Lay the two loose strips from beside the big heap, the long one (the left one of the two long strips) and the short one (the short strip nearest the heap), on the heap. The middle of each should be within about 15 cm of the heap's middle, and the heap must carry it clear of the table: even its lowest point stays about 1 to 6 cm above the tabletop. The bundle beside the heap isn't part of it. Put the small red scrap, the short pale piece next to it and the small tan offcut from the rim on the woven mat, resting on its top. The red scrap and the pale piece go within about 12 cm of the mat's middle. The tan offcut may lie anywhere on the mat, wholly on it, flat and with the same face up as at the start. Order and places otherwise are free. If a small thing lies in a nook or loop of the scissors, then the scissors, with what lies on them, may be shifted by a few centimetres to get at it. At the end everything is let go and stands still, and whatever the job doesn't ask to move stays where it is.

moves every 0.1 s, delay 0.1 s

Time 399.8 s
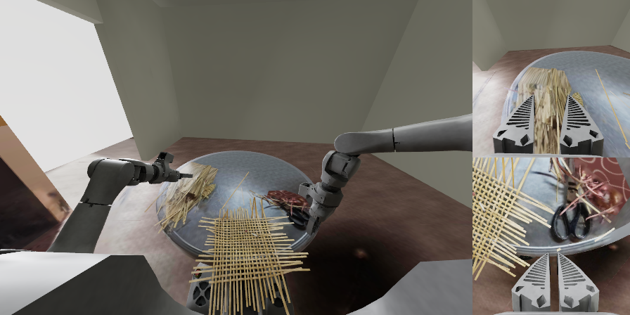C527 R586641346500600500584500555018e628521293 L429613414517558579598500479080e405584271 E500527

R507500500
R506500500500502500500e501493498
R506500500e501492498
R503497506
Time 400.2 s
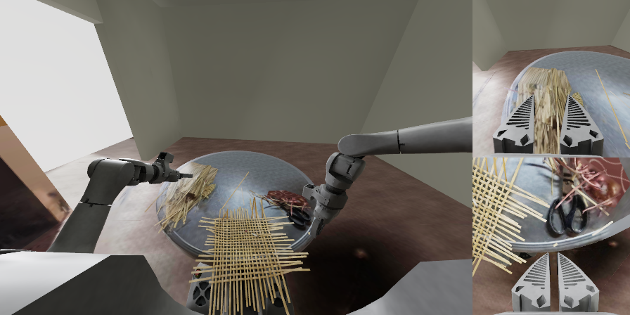C527 R589641345500600499585500553018e629521292 L429613414517558579598500479080e405584271 E500527

R504498505501501500500
R502500502
hold
hold
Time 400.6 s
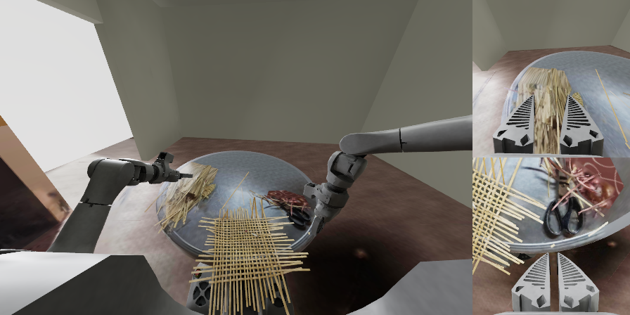C527 R591641346501600500585500553018e629520292 L429613414517558579598500479080e405584271 E500527

hold
R496505503500503501500
R494510507500505501500
R496508505
R496507505500502500500
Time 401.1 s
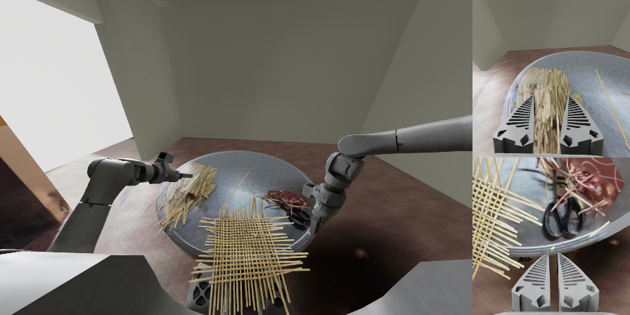C527 R590643347500600500587500549018e628520293 L429613414517558579598500479080e405584271 E500527

R495507506501502500500
R495508507501502500500
R496505504
R497504504500502501500
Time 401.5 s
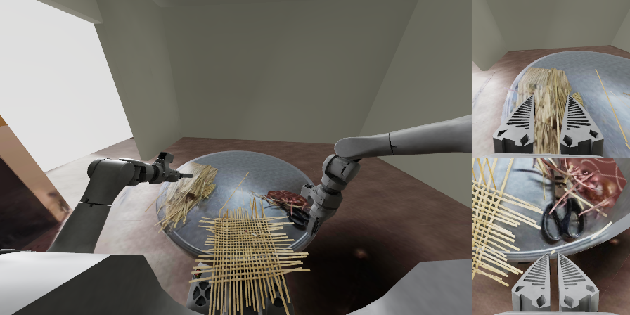C527 R589645349500600500588500547018e627521295 L429613414517558579598500479080e405584271 E500527

R496504504
R495505504500502500500e496498506
R495505503e496498506
R498503504
